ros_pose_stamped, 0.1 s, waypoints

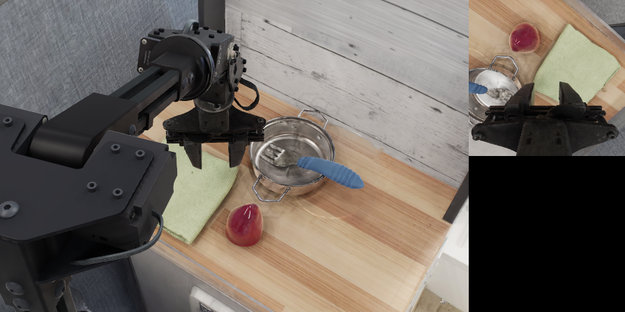R 286 100 64, 2 -1 -100, -58 82 -1, 29. Camera -18 -132 612, 47 32 -82, 56 -83 0
pose: {position: {x: 0.2860, y: 0.0998, z: 0.0642}, orientation: {x: -0.302, y: 0.953, z: -0.005, w: 0.007}}
gripper: {position: 0.0290}

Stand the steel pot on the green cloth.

pose: {position: {x: 0.3163, y: 0.0761, z: 0.0592}, orientation: {x: -0.479, y: 0.878, z: -0.001, w: 0.009}}
gripper: {position: 0.0283}
